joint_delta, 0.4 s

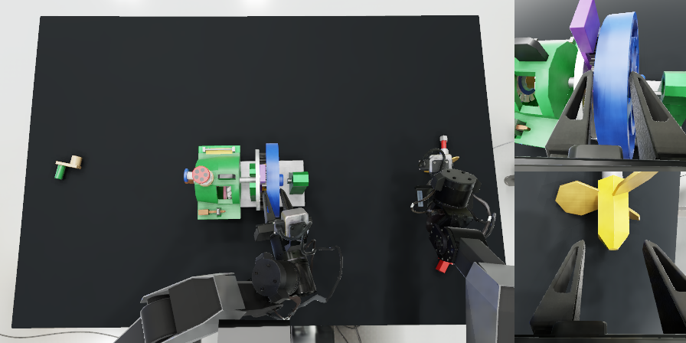R joints -6 90 -53 -9 -23 -18, 408 -433 63, 50 -46 -73, -3 -85 52, 44. L joints -71 129 -80 -89 81 46, 370 -29 166, 91 22 -34, 16 -96 -21, 27. Camera 325 3 853, 14 0 -99, 0 -100 0

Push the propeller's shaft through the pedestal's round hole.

R488522495479514493501 L500500500500500500473
